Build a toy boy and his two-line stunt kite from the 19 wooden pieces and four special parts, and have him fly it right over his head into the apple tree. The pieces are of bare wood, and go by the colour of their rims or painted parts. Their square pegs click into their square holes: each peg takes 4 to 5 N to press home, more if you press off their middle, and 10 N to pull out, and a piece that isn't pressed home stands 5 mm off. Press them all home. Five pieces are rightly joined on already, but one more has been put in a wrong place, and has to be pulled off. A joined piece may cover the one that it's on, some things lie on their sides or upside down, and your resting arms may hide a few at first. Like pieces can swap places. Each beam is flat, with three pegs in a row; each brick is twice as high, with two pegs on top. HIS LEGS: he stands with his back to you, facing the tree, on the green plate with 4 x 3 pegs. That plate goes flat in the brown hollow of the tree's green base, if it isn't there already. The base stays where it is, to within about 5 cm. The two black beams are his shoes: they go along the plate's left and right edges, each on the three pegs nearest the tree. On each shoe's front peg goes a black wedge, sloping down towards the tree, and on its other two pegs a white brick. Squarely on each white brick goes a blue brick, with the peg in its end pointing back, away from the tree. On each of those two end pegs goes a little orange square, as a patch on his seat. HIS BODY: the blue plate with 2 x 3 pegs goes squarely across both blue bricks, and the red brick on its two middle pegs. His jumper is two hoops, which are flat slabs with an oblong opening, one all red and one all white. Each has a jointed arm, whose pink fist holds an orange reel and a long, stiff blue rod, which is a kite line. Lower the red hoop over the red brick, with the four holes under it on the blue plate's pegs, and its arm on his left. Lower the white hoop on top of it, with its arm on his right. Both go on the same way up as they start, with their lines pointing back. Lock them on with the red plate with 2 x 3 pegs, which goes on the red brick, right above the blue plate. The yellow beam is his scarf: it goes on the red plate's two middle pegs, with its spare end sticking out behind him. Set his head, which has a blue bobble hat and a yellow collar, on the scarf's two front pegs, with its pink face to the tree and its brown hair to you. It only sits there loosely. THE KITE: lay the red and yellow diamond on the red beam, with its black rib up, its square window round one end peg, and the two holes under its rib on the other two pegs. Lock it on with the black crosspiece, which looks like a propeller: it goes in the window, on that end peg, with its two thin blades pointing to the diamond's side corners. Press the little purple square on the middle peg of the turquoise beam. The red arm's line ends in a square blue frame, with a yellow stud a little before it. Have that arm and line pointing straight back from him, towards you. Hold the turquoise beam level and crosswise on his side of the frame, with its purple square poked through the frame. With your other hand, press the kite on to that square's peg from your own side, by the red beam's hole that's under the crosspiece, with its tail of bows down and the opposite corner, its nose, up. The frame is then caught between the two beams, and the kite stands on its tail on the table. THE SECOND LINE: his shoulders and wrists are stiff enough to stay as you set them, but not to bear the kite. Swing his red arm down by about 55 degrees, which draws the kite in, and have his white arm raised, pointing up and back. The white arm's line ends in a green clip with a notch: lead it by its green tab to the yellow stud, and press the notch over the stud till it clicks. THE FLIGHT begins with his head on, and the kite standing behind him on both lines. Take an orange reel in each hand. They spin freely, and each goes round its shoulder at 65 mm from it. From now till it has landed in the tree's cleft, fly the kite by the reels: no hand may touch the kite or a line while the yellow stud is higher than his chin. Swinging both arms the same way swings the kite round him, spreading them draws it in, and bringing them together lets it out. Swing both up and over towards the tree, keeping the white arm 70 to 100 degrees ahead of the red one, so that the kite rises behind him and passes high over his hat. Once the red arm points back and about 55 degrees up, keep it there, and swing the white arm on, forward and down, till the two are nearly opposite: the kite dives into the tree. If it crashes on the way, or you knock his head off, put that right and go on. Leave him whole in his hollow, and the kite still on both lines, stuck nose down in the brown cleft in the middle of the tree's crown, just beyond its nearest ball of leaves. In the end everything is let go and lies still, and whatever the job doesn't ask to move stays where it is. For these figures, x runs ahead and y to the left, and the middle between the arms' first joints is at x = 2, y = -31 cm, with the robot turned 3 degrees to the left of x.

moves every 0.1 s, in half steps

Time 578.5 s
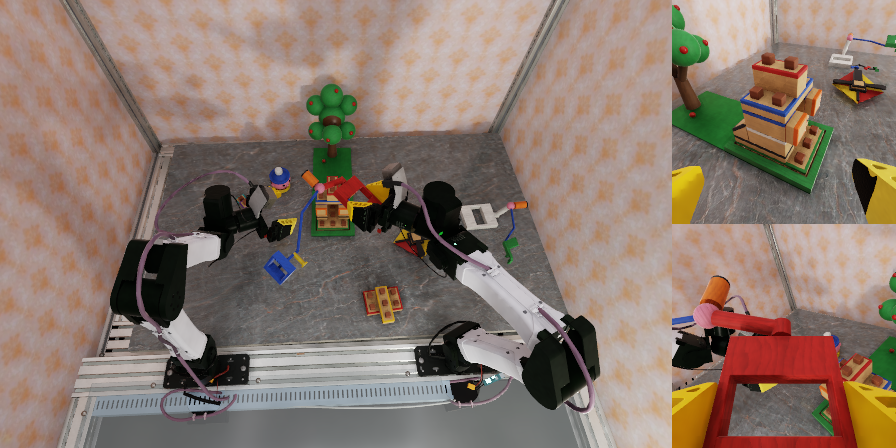C559 R508664368415513552553530579078 L466706386585525547548500412092

R485354454522456513490
R491356446524456510490
R493360438525454508490
R497372438524456505490
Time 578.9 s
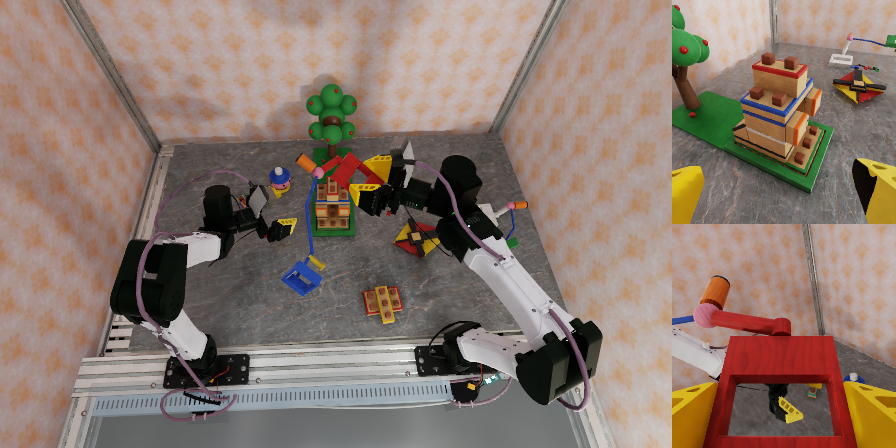C559 R507642364407501536536522591078 L466706386585525547548500412092

R499384439524458501490
R490434479518468491490
R480478517511476483490
R477522547503484477490
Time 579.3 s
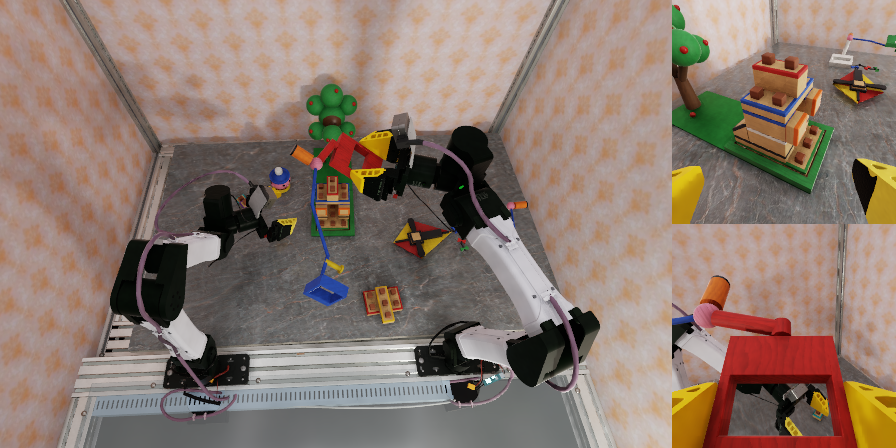C559 R505630363403498523523510597078 L466706387585525547548500412092

R476546557499490475490
R482542549501494476490
R484536541504492478490
R484532541506492479490
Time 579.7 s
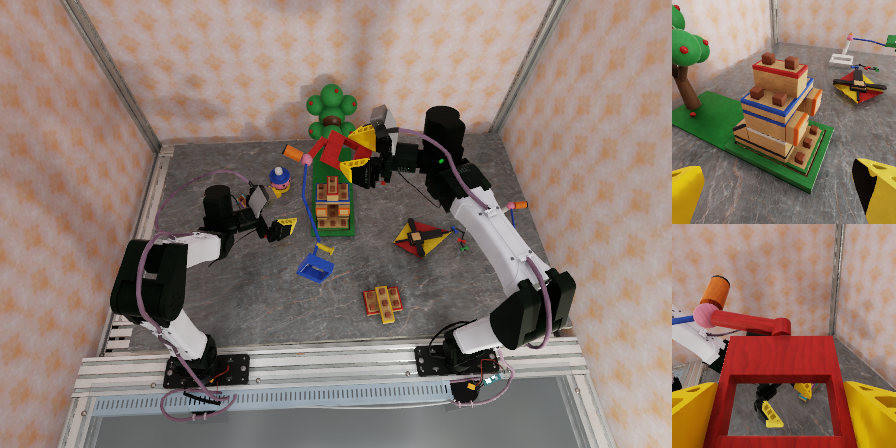C559 R500641377403512521522508597078 L466706387585525547548500412092

R487534540504492478490
R487544540502490479490
R488550538502490479490
R488550537502490479490
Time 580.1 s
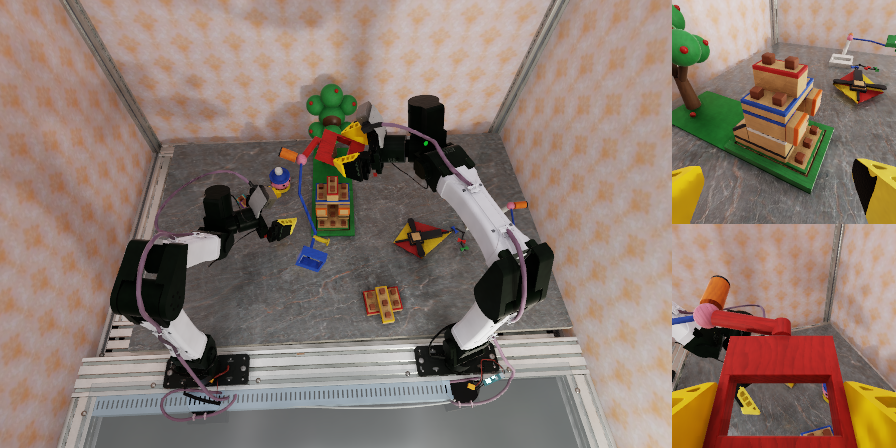C559 R497650387404522519520504598078 L466706387585525547548500412092

R488554532502488479490
R490556533502488479490
R492556530501488480490
R493562528499486479490
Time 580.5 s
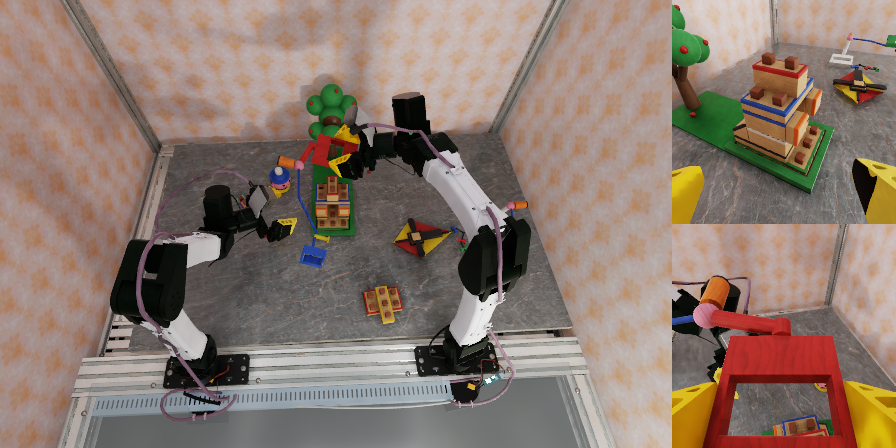C559 R494661395406531514515501599078 L466706387585525547548500412092

R495566524498486481490
R496564522498486481490
R498568517497484483490
R499570515497482483490
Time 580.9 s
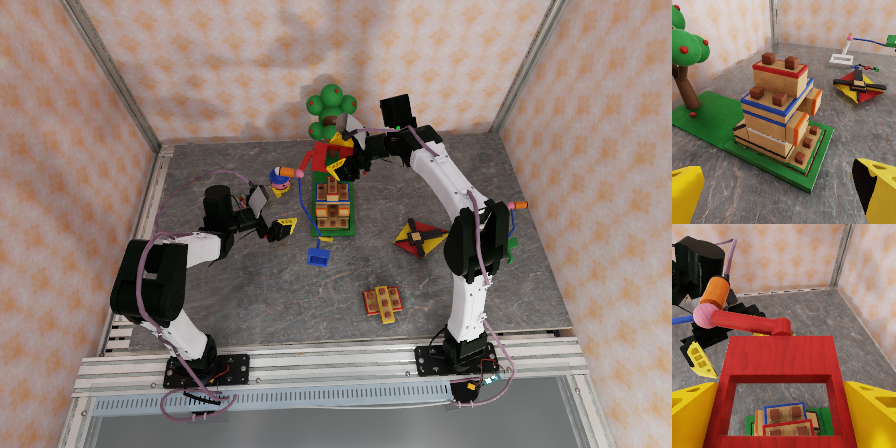C559 R493672400408539509510499600078 L466706387585525547548500412092

R499566511497482483490
R501562503496484487490
R503552495495486488490
R504538488493488492490
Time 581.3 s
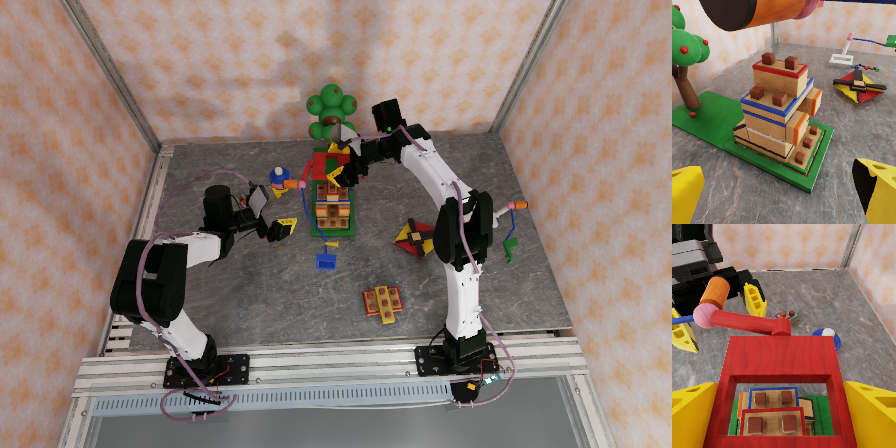C559 R492686404411546503502498600078 L466706387585525547548500412092

R504522487496492496490
R504514482496494500490
R505514480493496501490
R504516482491496500490
